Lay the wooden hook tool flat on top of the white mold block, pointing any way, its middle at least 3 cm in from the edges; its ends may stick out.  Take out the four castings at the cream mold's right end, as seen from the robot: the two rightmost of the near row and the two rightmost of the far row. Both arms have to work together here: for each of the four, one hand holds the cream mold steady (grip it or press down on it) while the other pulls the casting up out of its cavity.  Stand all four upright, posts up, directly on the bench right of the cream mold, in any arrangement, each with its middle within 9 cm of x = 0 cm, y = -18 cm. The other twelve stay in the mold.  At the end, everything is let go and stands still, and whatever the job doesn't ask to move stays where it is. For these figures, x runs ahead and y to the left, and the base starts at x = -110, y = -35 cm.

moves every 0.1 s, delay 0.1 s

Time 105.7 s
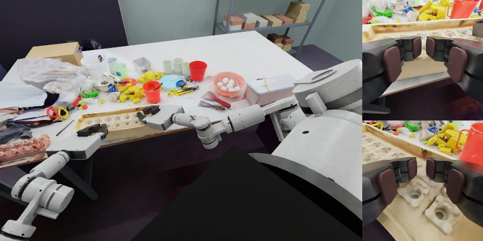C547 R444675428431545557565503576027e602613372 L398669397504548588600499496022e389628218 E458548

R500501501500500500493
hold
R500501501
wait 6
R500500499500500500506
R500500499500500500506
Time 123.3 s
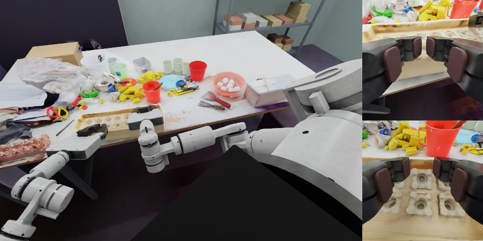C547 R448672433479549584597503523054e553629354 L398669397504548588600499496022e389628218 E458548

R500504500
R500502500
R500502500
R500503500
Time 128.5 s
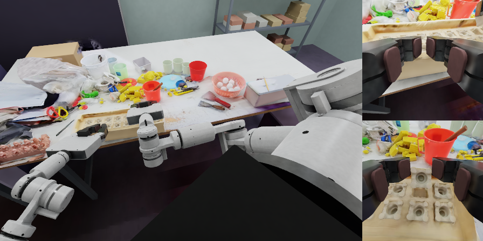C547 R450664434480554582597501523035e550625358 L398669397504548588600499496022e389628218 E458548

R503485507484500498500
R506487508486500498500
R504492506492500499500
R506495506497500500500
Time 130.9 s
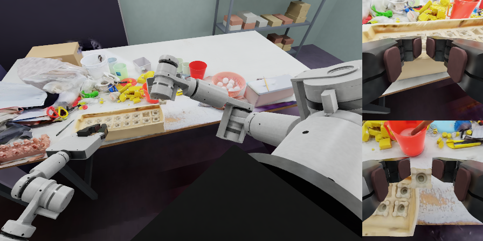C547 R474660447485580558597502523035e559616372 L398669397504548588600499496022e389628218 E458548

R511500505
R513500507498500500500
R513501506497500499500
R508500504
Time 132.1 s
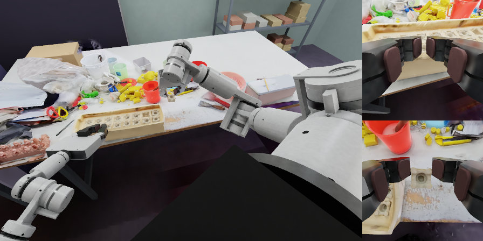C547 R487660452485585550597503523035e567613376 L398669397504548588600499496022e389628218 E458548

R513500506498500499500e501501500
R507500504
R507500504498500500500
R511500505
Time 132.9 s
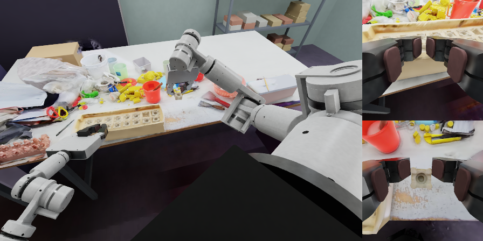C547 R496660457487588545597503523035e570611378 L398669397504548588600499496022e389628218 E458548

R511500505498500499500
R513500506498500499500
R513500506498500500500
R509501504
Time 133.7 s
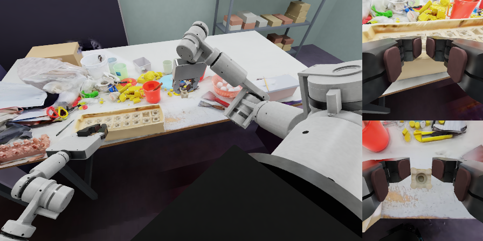C547 R506660461488591540597502523035e573609380 L398669397504548588600499496022e389628218 E458548

R507503503
R507505503498500500500
R509508504498500500500
R511509505498500500500
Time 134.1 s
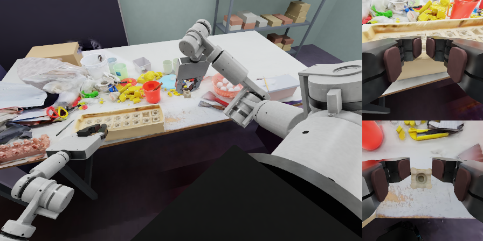C547 R510662463489592537597502523035e574608381 L398669397504548588600499496022e389628218 E458548

R509508504497500499500
R507510503
R505512502
R505514502
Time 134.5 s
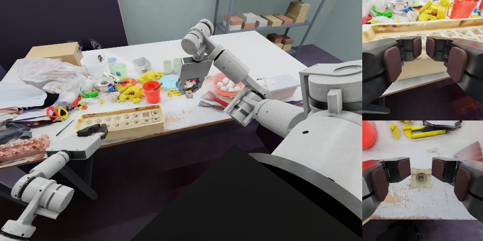C547 R512665464489593535597503523035e576608381 L398669397504548588600499496022e389628218 E458548

R504511501
R503511500
R501514500
R501514500
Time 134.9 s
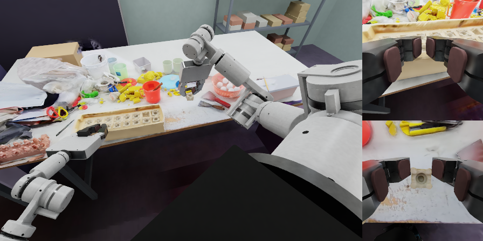C547 R514671465489593535597502523035e578610379 L398669397504548588600499496022e389628218 E458548

R501512500
R501511500e501508494
R501510500e500508494
R499510499
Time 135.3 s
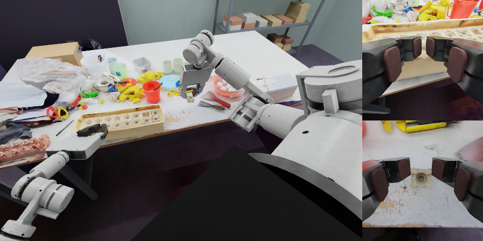C547 R514675465490593535597502523035e578612378 L398669397504548588600499496022e389628218 E458548

R500509499
R500508499
R500507499
R500505500
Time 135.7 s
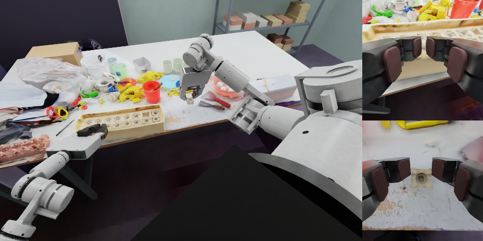C547 R514678465490593535597502523035e579614377 L398669397504548588600499496022e389628218 E458548

R501505500
R500505500
R500505500
R500504500
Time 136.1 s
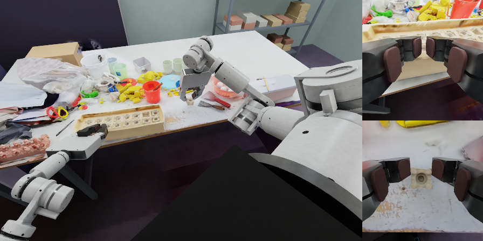C547 R514680465490593535597502523035e579614376 L398669397504548588600499496022e389628218 E458548

R500505499
R500504500
R501504500
R500503500
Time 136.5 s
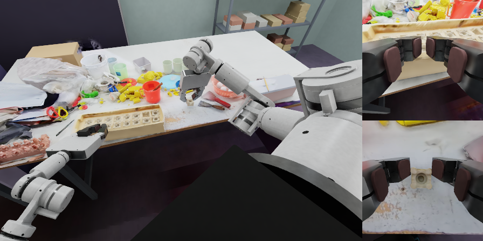C547 R514681465490593535597502523035e579615376 L398669397504548588600499496022e389628218 E458548

R500503499
R500503499
R500503500
R500503500
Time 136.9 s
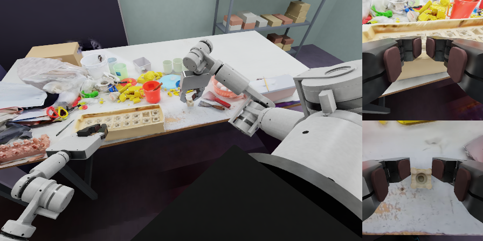C547 R514683465490593535597502523035e579615376 L398669397504548588600499496022e389628218 E458548

R500503500
R500503500
R500504500
R500504500
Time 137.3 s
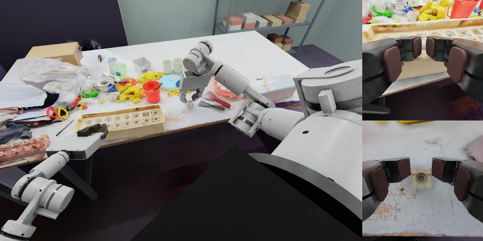C547 R514684465490593535597502523035e579615375 L398669397504548588600499496022e389628218 E458548

R501503500
hold
hold
hold
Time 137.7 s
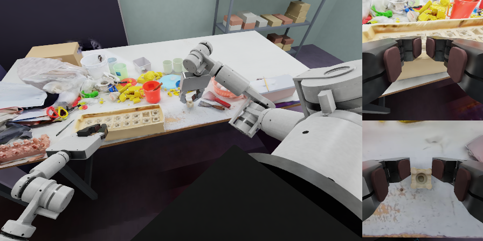C547 R514684465490593535597502523035e580616375 L398669397504548588600499496022e389628218 E458548

hold
R500503499
R500506500
R500507500
R500506500
R500504499
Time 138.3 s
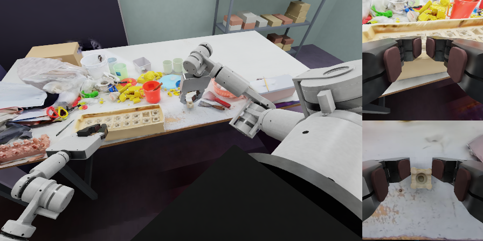C547 R514686465490593535597502523035e580616375 L398669397504548588600499496022e389628218 E458548

R500503499
R500503500
hold
R500501500500500500511
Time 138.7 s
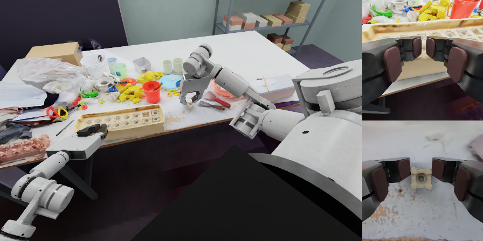C547 R514687465490593535597502523035e580617374 L398669397504548588600499496022e389628218 E458548

R500500500500500500511
hold
hold
hold
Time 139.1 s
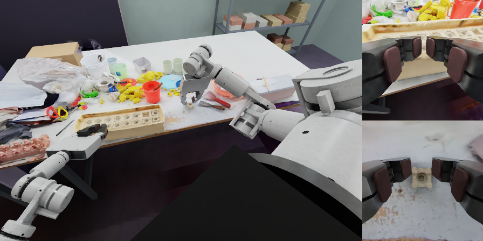C547 R514687465490593535597502523043e580617374 L398669397504548588600499496022e389628218 E458548

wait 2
R500501500500500500510
R500500500500500500510
R500499500500500500508
R500499500501500500508
R500498500
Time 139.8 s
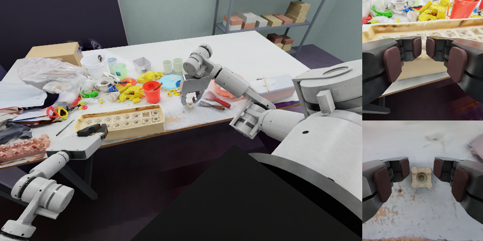C547 R514687465490593535597502523057e580617374 L398669397504548588600499496022e389628218 E458548

R500497500
R500492500
R500488500
R499489501
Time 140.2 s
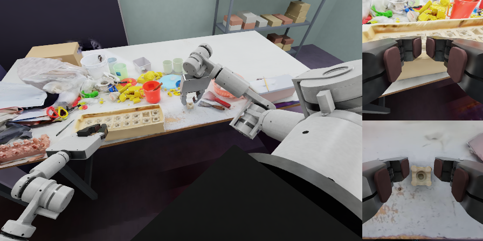C547 R515686464490593535597502523057e580617374 L398669397504548588600499496022e389628218 E458548

R500489501
R500487500
R500486500
R499486501
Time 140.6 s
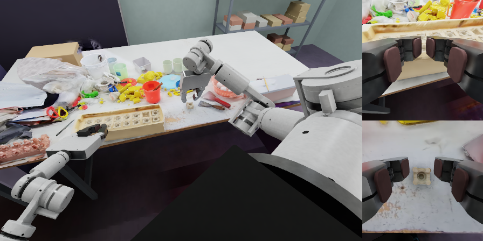C547 R515681464490593535597501523057e579615376 L398669397504548588600499496022e389628218 E458548

R500486501
R500492500
R500497501
R500500500
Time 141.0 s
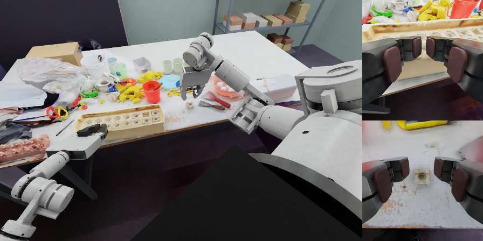C547 R515676465490593535597502523057e578614377 L398669397504548588600499496022e389628218 E458548

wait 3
R490482493506503502495
R480463486512507503495
R472463480513506503493
R468469476514506503494
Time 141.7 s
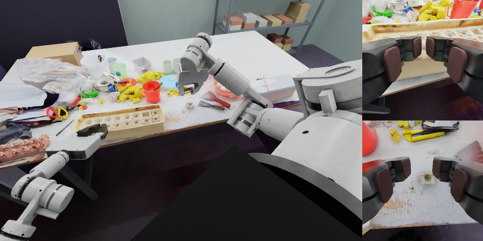C547 R509665462490588547599503516049e576616375 L398669397504548588600499496022e389628218 E458548

R462482473513505502500
R456494469510504500500
R455500468509504500493e460514477
R454502469510503500493
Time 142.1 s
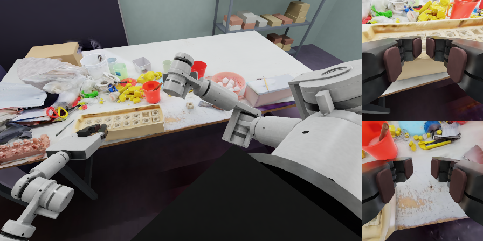C547 R493657451493577563600503507041e564622367 L398669397504548588600499496022e389628218 E458548

R454505468509503500500
R454505469509504500500
R455504469509504500495
R455504469509503500495
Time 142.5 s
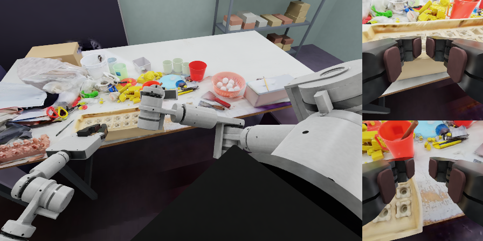C547 R474658438498567574600503500035e548625357 L398669397504548588600499496022e389628218 E458548

R455503470510504500500
R455503469510504500500e456495464
R460510473509503500494
R465517477508503499494
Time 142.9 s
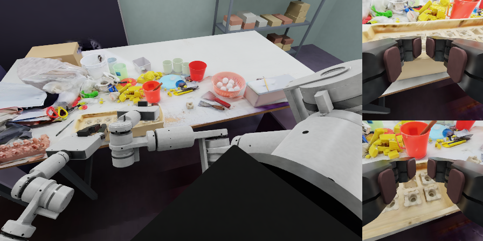C547 R456661426503556583600503494030e531624344 L398669397504548588600499496022e389628218 E458548

R480522487504502499500
R491524496
R499519501e500499503
R500512501e500497507
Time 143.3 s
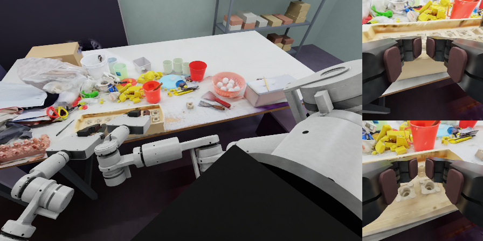C547 R448670422505552586600503492025e524623336 L398669397504548588600499496022e389628218 E458548

R500507503
R500506503
R500505501
hold
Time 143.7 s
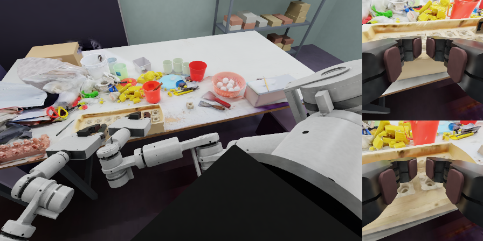C547 R448673423505551586600503492027e524623337 L398669397504548588600499496022e389628218 E458548

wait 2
R500501499
R500502499
R500503499
R500502500
R500503499e499496507
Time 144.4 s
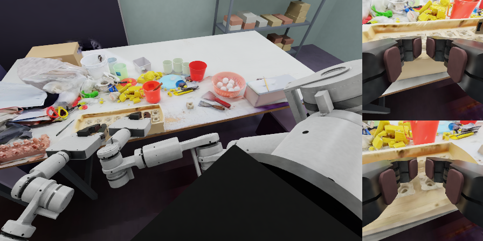C547 R448673423505551586600503492025e524622337 L398669397504548588600499496022e389628218 E458548

R500503499e499496508
R499501501
hold
R501502500
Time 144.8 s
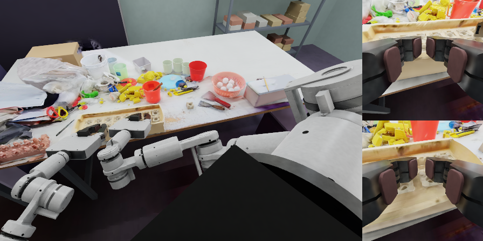C547 R448675422505551586600503492026e524622338 L398669397504548588600499496022e389628218 E458548

R500503500
R500502500
R501502500e499496507
R500502500e499495508
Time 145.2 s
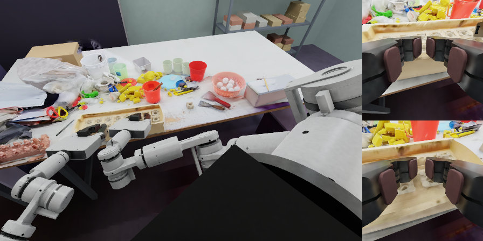C547 R447675422505551586600504492026e524621339 L398669397504548588600499496022e389628218 E458548

R500500501
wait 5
R500499500
R500497500
R500497500
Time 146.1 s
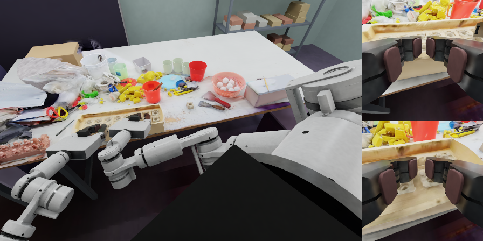C547 R447675422505551586600504492026e524620340 L398669397504548588600499496022e389628218 E458548

R500497499
R501499499
Re499496506
R500502499e499495506
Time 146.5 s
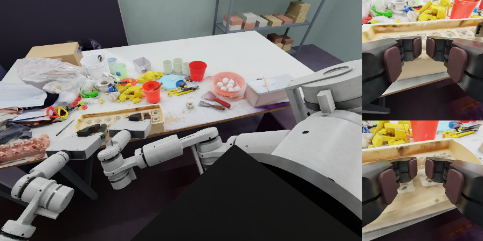C547 R448675421505551586600504492026e524620341 L398669397504548588600499496022e389628218 E458548

R499502500
R500502501
R500502500
R500502500
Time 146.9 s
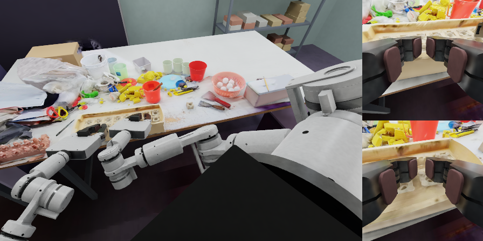C547 R448675422505551586600504492026e523619343 L398669397504548588600499496022e389628218 E458548

R500502500
hold
Re498496505
Re498496505
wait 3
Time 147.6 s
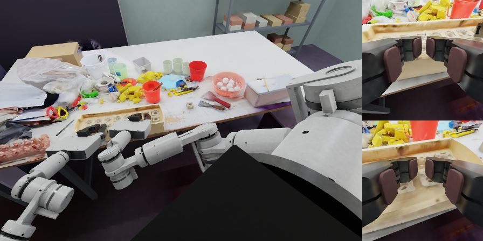C547 R448675422505551586600504492026e523618344 L398669397504548588600499496022e389628218 E458548

hold
hold
R500501500500500500494
R500502500500500500494
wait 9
R500498500
R500495500
R499494500500500500511
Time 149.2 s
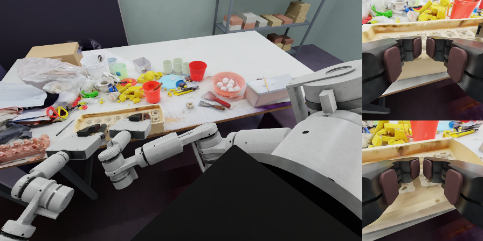C547 R448675421505551586600504492020e523618343 L398669397504548588600499496022e389628218 E458548

R499494500500500500511
R500495500498506501500
R500496500496512503500
R498495500495513504500e471475490
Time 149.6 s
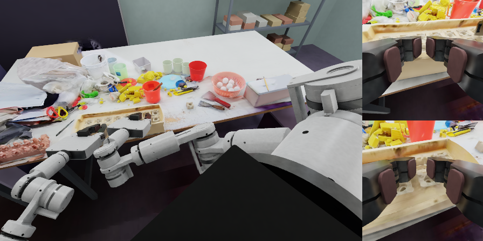C547 R449674422510553584599504485031e519615342 L398669397504548588600499496022e389628218 E458548

R499494501495513504500e472472490
R498494501498507503500
R498499500
R499503500
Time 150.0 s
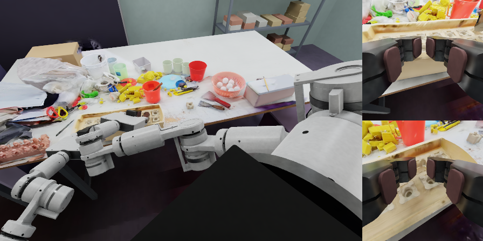C547 R448672422519558579596508472031e510607339 L398669397504548588600499496022e389628218 E458548

R500503500
R500502500
R500502500500500500495
R500503500500500500495e500497504
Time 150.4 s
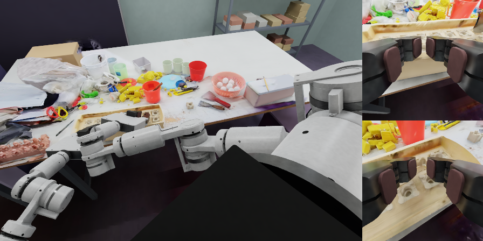C547 R448673422519558579596508472029e510607339 L398669397504548588600499496022e389628218 E458548

R500503500e499496505
hold
R499500501
hold
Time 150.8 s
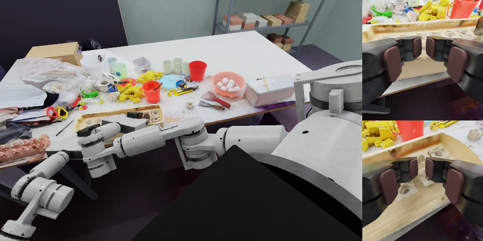C547 R449675421519559579596507472025e510606339 L398669397504548588600499496022e389628218 E458548

hold
hold
hold
hold
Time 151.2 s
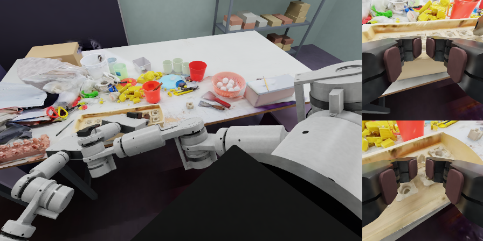C547 R448675422519559579596507472026e510606339 L398669397504548588600499496022e389628218 E458548

hold
R499501501
R499502501
hold
R500502501
R500502501
